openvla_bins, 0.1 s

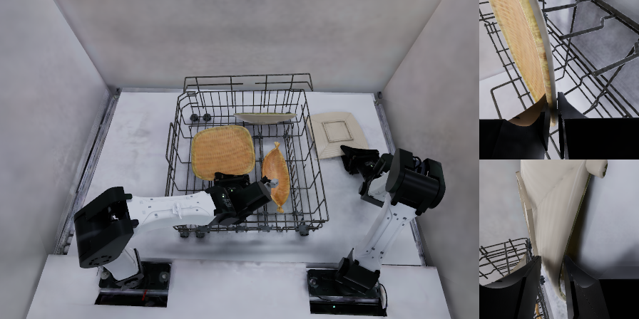R 394 -33 1002, -11 -64 76, 5 76 65, 25. L -60 51 823, -7 -48 88, 10 87 48, 7. Camera 873, -1 -50 -86

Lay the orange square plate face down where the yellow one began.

128 136 123 120 128 129 98 127 123 121 131 128 127 0
